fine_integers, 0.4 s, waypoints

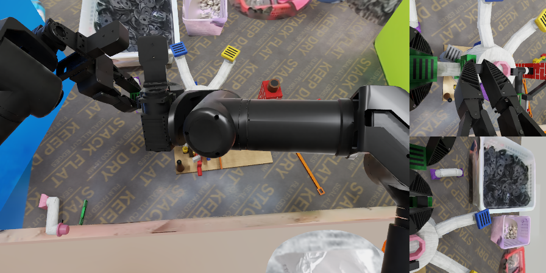R 540 91 282, 71 9 -70, 11 -99 -1, 15. L 533 164 255, 6 -50 -86, -99 -13 1, 36. Camera 146 3 873, 42 0 -91, 0 -100 0
53990,9053,28176,-28469,-1507,-11914,1511,53260,16356,25466,20587,-17960,5532,3568

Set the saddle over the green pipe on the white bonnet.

53900,8984,26843,-28526,-1518,-11875,0,53254,16373,25444,20595,-17959,5517,0
